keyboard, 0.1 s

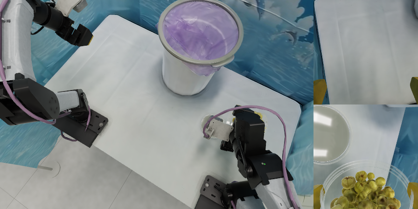R 270 639 205, 17 72 68, 18 -70 69, 93. L -254 499 480, 34 85 40, 78 -1 -63, 94. Camera 758, 1 92 40, 100 -1 0

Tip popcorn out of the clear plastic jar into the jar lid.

R> x11
